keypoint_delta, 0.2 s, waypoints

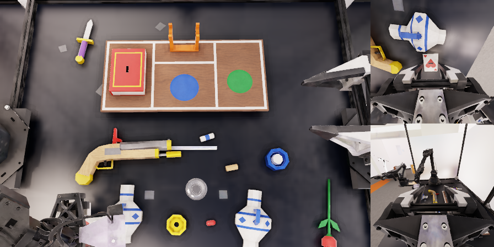R 174 377 132, -100 -5 -1, -1 5 100, 60. L -222 680 -47, 0 100 0, 8 0 -100, 45. Camera 693, -1 96 27, 100 1 0

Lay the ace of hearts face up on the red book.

R500500500500500500500499500 L497471505499501508500501493
